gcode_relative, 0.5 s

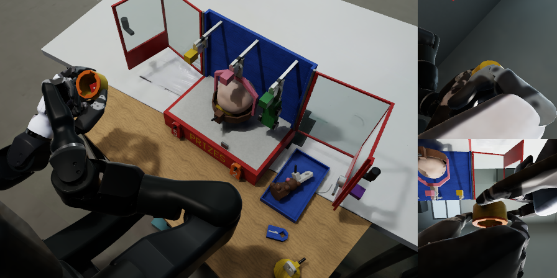R 344 155 276, 95 20 -25, -20 98 2, 55, tips -23 96 167, -25 170 181, -27 98 112, -47 103 114, -63 103 107. L 347 165 265, 35 -77 53, 61 62 49, 55, tips 48 99 159, 49 175 163, 42 111 102, 62 113 95, 78 117 89. Camera 156 -340 821, 40 37 -84, 68 -74 0

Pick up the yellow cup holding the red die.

T1 G91 G1 X-1.8 Y1.3 Z-1.8 A-0.3 B0.2 C0.7 S71.0
T1 M100 (thumb) -0.1 -2.0 0.4
T1 M100 (index) -0.1 7.5 -1.5
T2 G91 G1 X0.6 Y2.4 Z1.0 A0.0 B-0.2 C0.4 S10.9
